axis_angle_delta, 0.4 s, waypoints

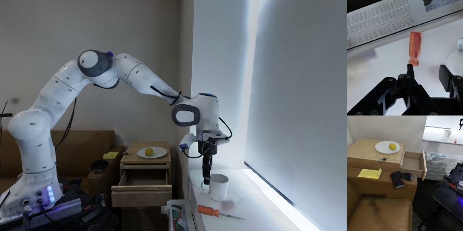R 410 -558 385, 7 0 -100, 93 37 6, 42. Camera -200 -848 732, 79 60 -13, 61 -79 2

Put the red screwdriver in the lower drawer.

position: 0.7 -2.4 -1.5; rotation: 0.03 1.00 -0.08 4.3; gripper: 4.2
